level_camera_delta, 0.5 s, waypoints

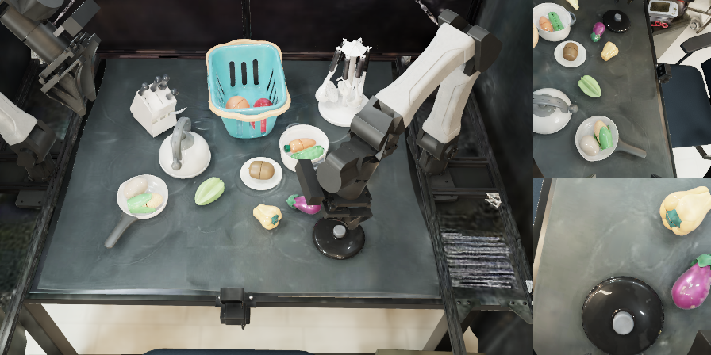R 171 948 641, -26 96 -7, -22 2 97, 47. L -338 726 744, 64 73 -25, -9 -25 -96, 52. Camera 1036, 0 79 62, 100 0 0

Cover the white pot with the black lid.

R490554502502501499501 L500500500500500500500
